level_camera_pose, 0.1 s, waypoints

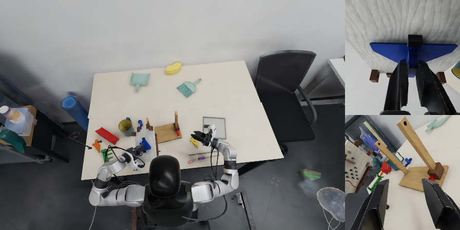R 100 946 401, -87 10 48, 42 65 63, 43. L -171 897 310, 52 51 69, -74 67 6, 10. Camera 1110, -2 88 48, 100 2 0
R525737350413510548542565563043 L457724328552551569426567506010

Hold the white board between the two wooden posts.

R515739350405487530511574566037 L465717330561520576447582522000
